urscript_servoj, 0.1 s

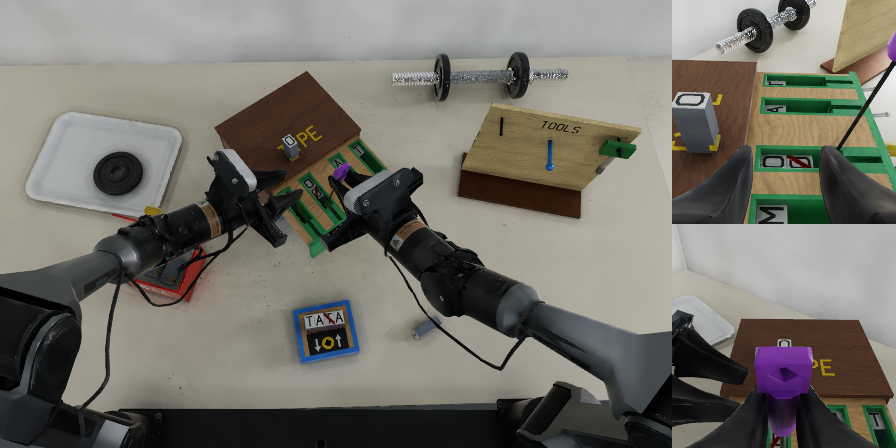R joints 45 83 -39 16 -25 -12, 328 -26 233, 77 56 -30, 59 -81 0, 16. L joints -17 99 -39 55 -44 -31, 359 60 159, 54 -75 -38, -81 -59 2, 38. Camera -1 -4 865, 38 -2 -92, -3 -100 1
servoj([0.7816, 1.4522, -0.6731, 0.2851, -0.4382, -0.2012]) # right
rq_move(217) # right
servoj([-0.2963, 1.7220, -0.6877, 0.9527, -0.7593, -0.5391]) # left
rq_move(162) # left

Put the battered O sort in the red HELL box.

servoj([0.7815, 1.4523, -0.6742, 0.2850, -0.4382, -0.2012]) # right
rq_move(255) # right
servoj([-0.3432, 1.7629, -0.6797, 0.8476, -0.7717, -0.4455]) # left
rq_move(163) # left
